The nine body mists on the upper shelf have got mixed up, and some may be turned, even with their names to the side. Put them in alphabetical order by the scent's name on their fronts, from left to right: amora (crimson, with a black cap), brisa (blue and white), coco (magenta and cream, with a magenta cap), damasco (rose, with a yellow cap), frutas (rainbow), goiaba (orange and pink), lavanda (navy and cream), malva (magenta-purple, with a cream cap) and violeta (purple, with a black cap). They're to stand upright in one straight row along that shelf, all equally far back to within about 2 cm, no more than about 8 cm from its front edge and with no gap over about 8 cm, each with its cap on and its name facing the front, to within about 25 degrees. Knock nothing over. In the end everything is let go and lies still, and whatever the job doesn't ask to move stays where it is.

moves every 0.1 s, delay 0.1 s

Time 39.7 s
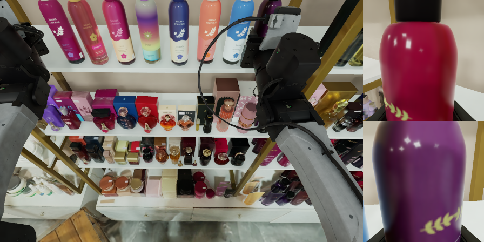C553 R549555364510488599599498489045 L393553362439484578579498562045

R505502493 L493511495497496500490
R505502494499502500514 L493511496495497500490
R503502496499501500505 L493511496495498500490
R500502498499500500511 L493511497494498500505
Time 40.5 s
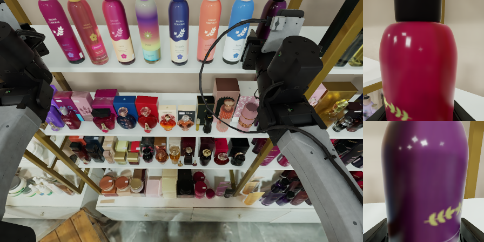C553 R550556362514488598599497486060 L393553361438483576578497563045

L495510500496499500500
L497509502496499500500
L497509502497499500500
L498509503497499500500
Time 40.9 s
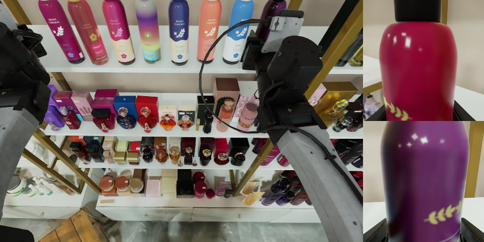C553 R550556362514488598599497486060 L392553360437483576577498563045

L498509503497499500500
L498508503497499500500
L498508503497499500500
L498508503497499500500
L498508503497499500500
L498508503497499500500
L498508503497499500500
L498508503497499500500
L498508503497499500500
R499499500 L498508503497499500514
R500498500 L498507503497499500506
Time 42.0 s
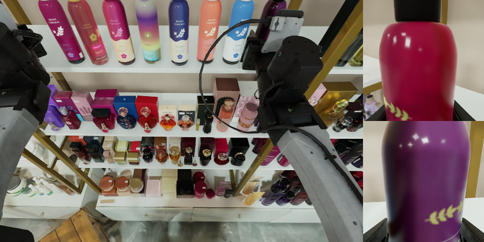C553 R550556362513488598599497487060 L391554360436485576577499564048

R499496496 L501504503499500499518
R499494492 L508477499510503500513
R498492481 L510469497512504501522
R497490470 L510469498512505501514
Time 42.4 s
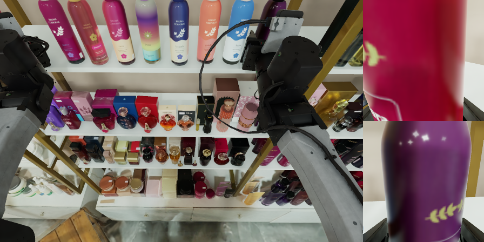C553 R550556361513489599599497487060 L389563361433495574574506567073

R496489456 L511468494511504501507
R494492449 L512467491511504501500
R499498454499497500506 L518469482510503501500
R506503462498493500506 L524470474510503501500
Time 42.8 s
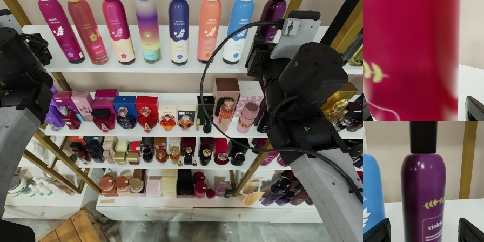C553 R549550347511485598599498488061 L390561361434493575575505566080

R516509479497485499507 L531469461509502500500
R520514492495478499500 L534470453509500500500
R519516502495471500507 L532475451507499500500
R511518505494465500505 L528482453505498500500
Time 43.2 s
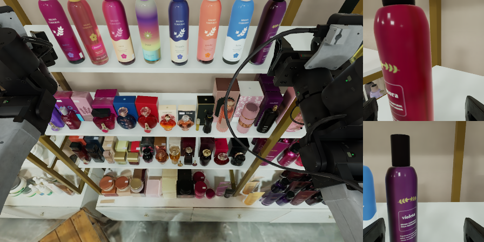C553 R559547338504483599600497496070 L400555352438490578578503563080

R503516508495464501506 L530490458504499500500
R499512510496465501500 L535495462503501500500
R492503507499472501500 L549497470503506501500
R488495502502479500500 L559495475504510501500
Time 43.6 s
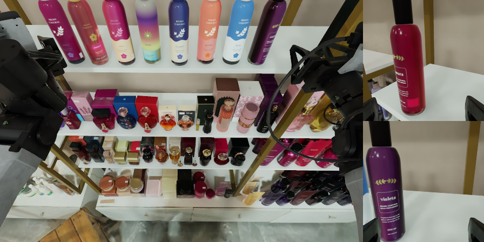C553 R568553341478489597598499522077 L413553341441489580580503560080

R486492498503486500500 L571494480506514500500
R490492498503492500500 L577493482507515500500
R494495500502496500500 L579493485507516499494
R498498502 L579493486507516499494
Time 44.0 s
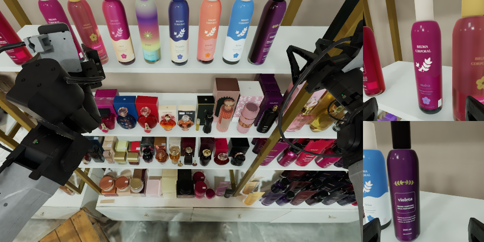C553 R565552340464488593593499536077 L444554336461487591592505540078

R499498503 L578494490507516498495
R500499503 L580497495506516498500
R500499503 L582498499505517498500
R501500503 L581492499506517496500
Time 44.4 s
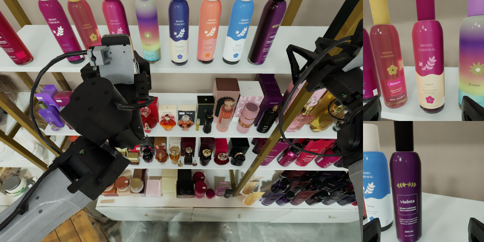C553 R565551340464487592593498536077 L473557335482485597598506519073

R500500502 L579486500508518494495
L581483501508519494495
L584485504508521494495
L587487505507522494500
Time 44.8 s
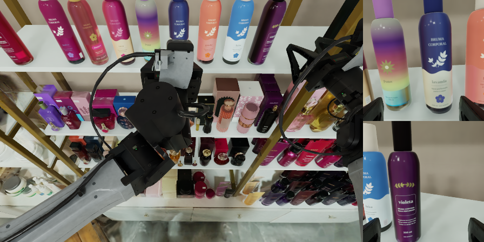C553 R565551341464487592593499537077 L501557337500483599600505501068

L581488506507521494500
L574489507506520494500
L554489508505517494500
L538490508504513495500
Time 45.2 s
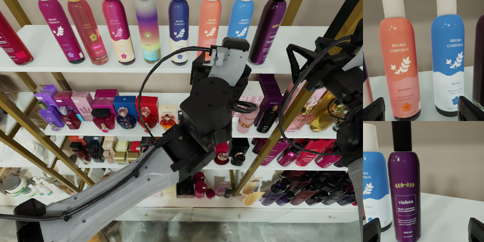C553 R565551341464487592593499537077 L525557341518479596598504483066

L521491503502509496500
L511491499502506496500
L505492497502504496500
L503493498502503495500
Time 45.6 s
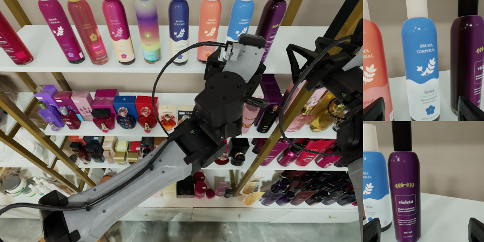C553 R565551341464487592593499537077 L530557342523479595597504478066

L502493498502503495500
L502493498502503495500
L502493498502502496500
L501493498502502497500
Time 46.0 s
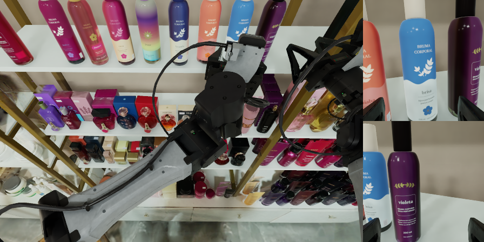C553 R565551341464487592593499536077 L531556342524478595597503476066

L500494499501501497500
L500497500
hold
hold
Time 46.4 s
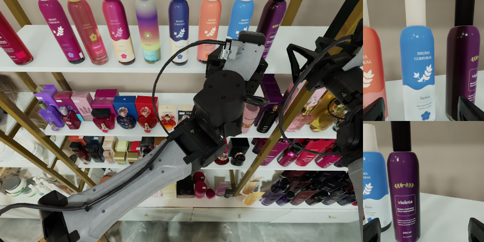C553 R565551341464487592593499536077 L531554342525476594597500475066

L500502500
L500502500
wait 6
L498501500
L497501500
L498501513500501501500
L500500525
L505500536
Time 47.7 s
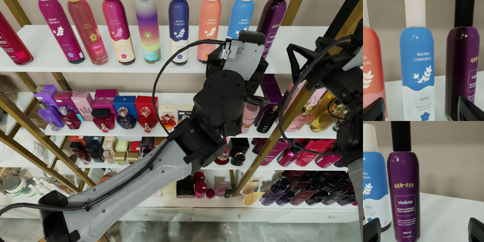C553 R565551341464487592593499536077 L531554343525476594597500474066

L508502543
L510506536498502502500
L510509528498503503500
L508510521498503503494
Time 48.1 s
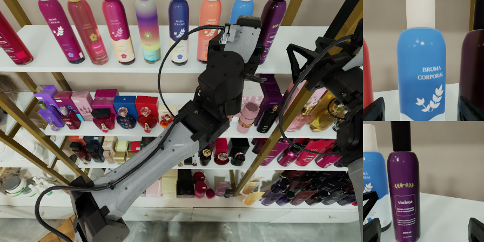C553 R565551341464487592593499536077 L533554355524475594597499475066

L506507519498502502494
L504508516499501501495
L503510514
L502510510
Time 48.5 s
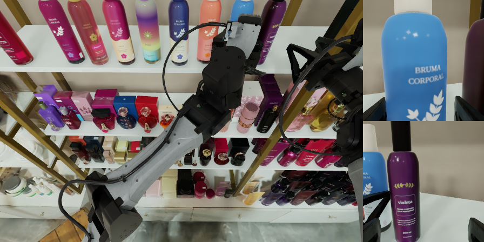C553 R565551341464487592593499536077 L535556360526475593596500473059

L500506507
L499502504
L497500503
L497500503499500500495
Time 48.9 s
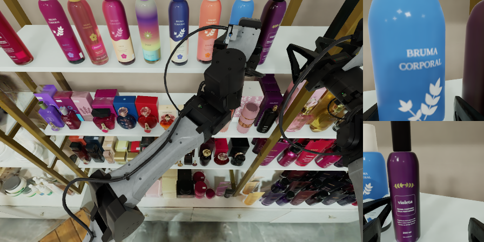C553 R565551341464487592593499536077 L536557361526476594596500473059

L497500504499500501495
L498500503500500501486
L499500502500500501489
L501502501500500501487
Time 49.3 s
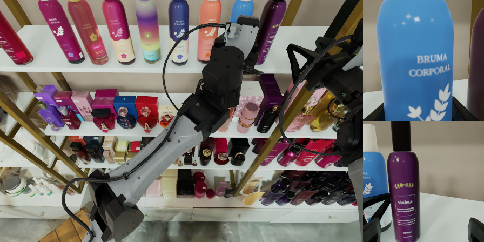C553 R565551341464487592593499536077 L535557362526476594596500473046

L502502501500500501490
L501497500500500501491
L501491499500500501491
L498486487
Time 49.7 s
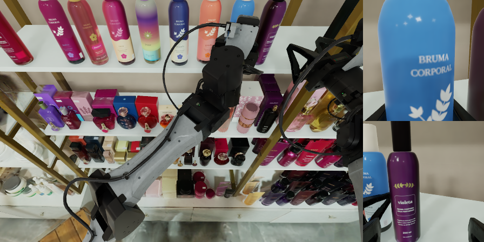C553 R565551341464487592593499536077 L535557362526477594596501473046

L493481474
L488480456
L481479442
L473479436
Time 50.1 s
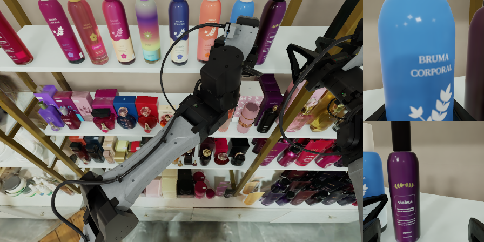C553 R565551341464487592593499536077 L533557356528480594596502472046

L464478438503498497490
L443478454504497496490
L425474467505495494490
L405462473508495491490
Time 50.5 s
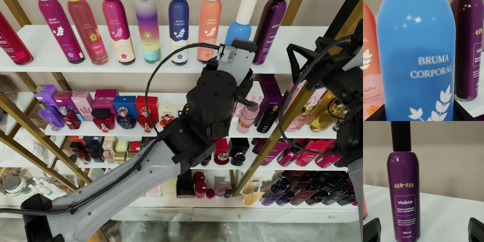C553 R565551341464487592593499536077 L525564341530489595595509471046

L392449474511495487490
L389444472513497486490
L396447471513499486490
L404457473511502489490
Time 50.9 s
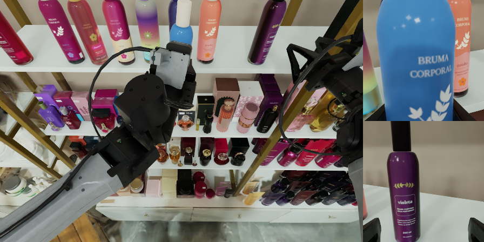C553 R565551341464487592593499536077 L494560340522487597597507479046

L411469477509503492490
L415477481507504494490
L420481483507505495490
L423480485507507496490
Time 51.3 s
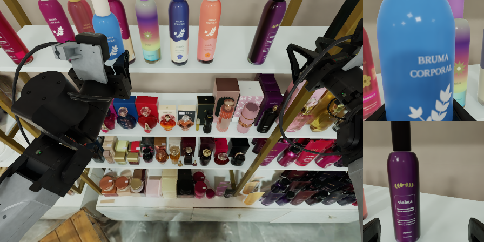C553 R565551341464487592593499536077 L456556339514484598599501486046

L426479485508508497490
R496500498 L430477485509508497490
R492500496500501500500 L434476486509509498490
R482500497500503500500 L445475490510510500490
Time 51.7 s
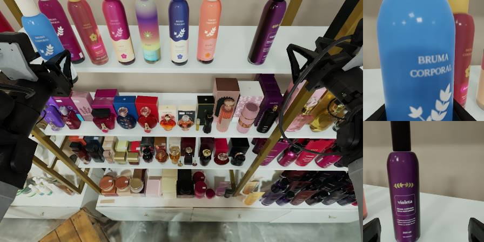C553 R565551341464487593593499536077 L423557340510486599599496490046

R473500497500504500500 L452473495511510501490
R475502500500505500500 L473466497513509503490
R485507504499506500500 L489456495515508506490
R498511507497506500500 L506450489517507508490
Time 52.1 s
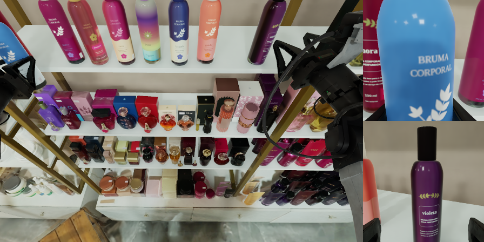C553 R555548340465485592594498535077 L403563344511491599599488488046

R503513507497505500500 L513449485518505508490
R504512505497503500500 L514453483517503508490
R502510504 L510456483515501507490
R500510503 L509459484514500507490
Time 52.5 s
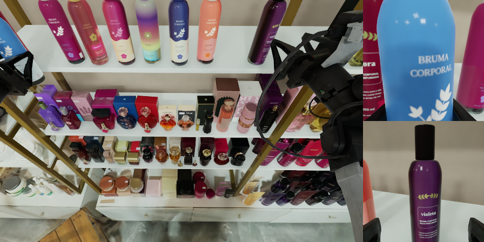C553 R556549341469486594595499532077 L405561345517488598598490482046

R500510503 L508459484514499507490
R500509503 L507462485513499506490
R499506502 L507467486512499505490
R499502501 L506475488509500504490
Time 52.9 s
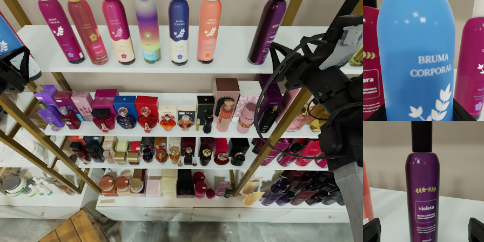C553 R556551341469488594595499531077 L406554343518481597598494481046

L503485493506500503490
L501495498
L498504503
L498509504497500498490
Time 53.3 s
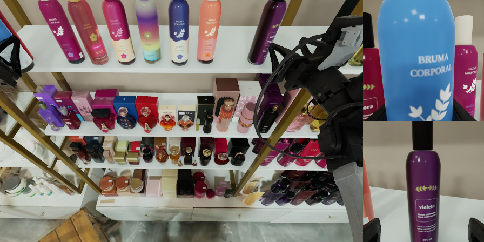C553 R556551341469488594595499531077 L408548340519474595598500480046

L498509504497499498490
L498509504497499498490
L497508504497499498490
L496508504497499498490
L497508504497499498490
L498507503
L498505503
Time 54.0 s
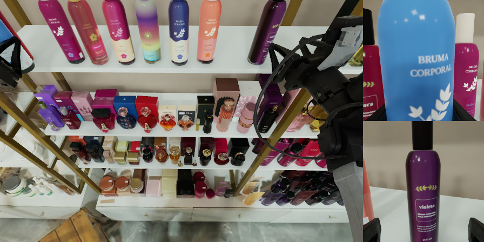C553 R556551341469488594595499531077 L407549340518476595598498481046

L498504502
L498503502
L499503501
L499502501
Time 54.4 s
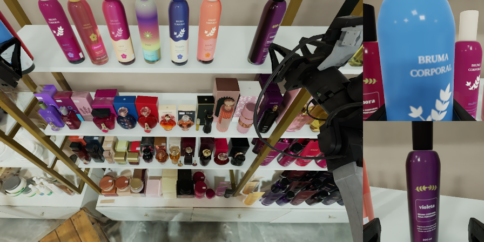C553 R556551341469487594595499531077 L407550341517476596598497482046

L500502501
L500502501
L500502501
L499502501
L500502501
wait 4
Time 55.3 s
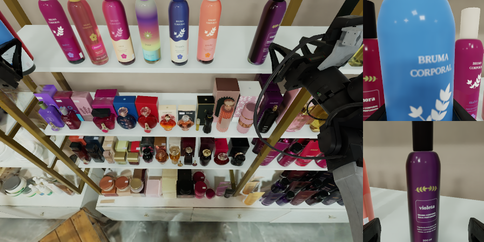C553 R556551341469487594595499531077 L407550341517477596598497482046

R494500512 L504499513
R488500524 L508499526500499501490
R485500535 L509497535
R488495538 L509490534502498502490
R493490530503504499500 L505486524504497503490
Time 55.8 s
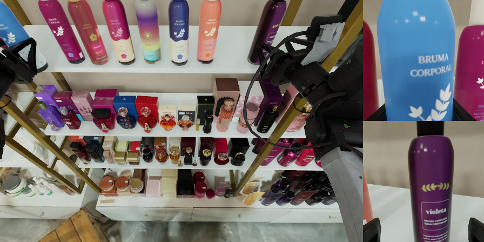C553 R550555352466491594594501534077 L410555352518481596598493480046

R497486522505504499500 L503484517505497504490
R499485516505504499500 L503486513506497504490
R499487514505503499500 L504489512506498504490
R499491512504503499500 L504491510506499504490
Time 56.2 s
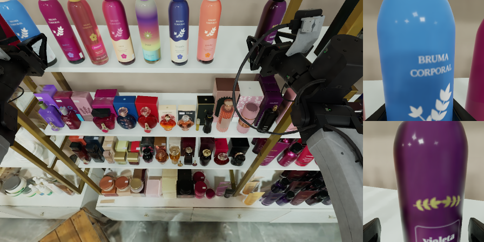C553 R548556358467491594594501533077 L410556358516481597598493482046

R499494510504502499500 L504495509505499504490
R500493506503502499492 L503500505504499504490
R501490503504502499492 L502506503503499503490
R502488501504502499487 L502506501502500503490
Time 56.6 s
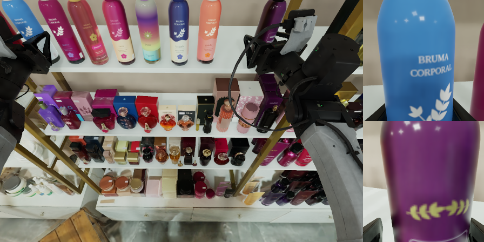C553 R547557361468491594595501533072 L411556360515477596598495483046

R502488500504502499491 L502506501
R502489500503502499487 L502506502
R502490500503502499491 L502506502
R501491500502501500485 L502506502498500502505
